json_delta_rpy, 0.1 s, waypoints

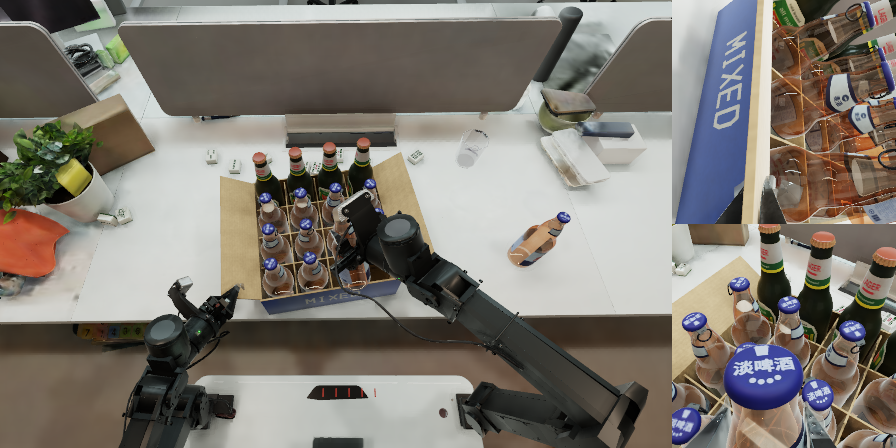R 321 -11 285, 66 59 -47, 67 -75 -1, 40. L 234 226 154, 84 -40 -37, 9 -56 82, 4. Camera -8 2 896, 48 0 -87, 0 -100 0

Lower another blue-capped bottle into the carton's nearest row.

{"right": {"position": {"x": -0.8, "y": 0.0, "z": 18.1}, "rotation": {"roll": -0.6, "pitch": 0.8, "yaw": 0.0}, "grip": 0.00}, "left": {"position": {"x": 0.1, "y": 0.0, "z": 0.3}, "rotation": {"roll": 0.0, "pitch": 0.1, "yaw": 0.9}, "grip": 0.00}}
